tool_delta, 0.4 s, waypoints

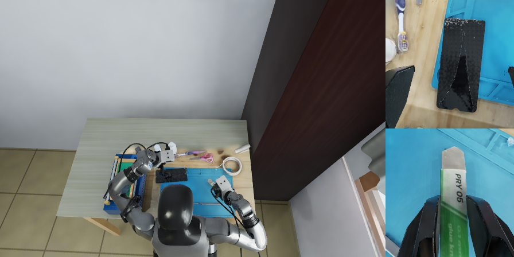R 112 1088 368, -45 68 57, 81 5 58, 21. L -119 1004 448, 48 87 12, 17 4 -98, 81. Camera 1129, 0 84 55, 100 0 0

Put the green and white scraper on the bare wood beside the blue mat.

R457562436470507522490 L500500500500500500501
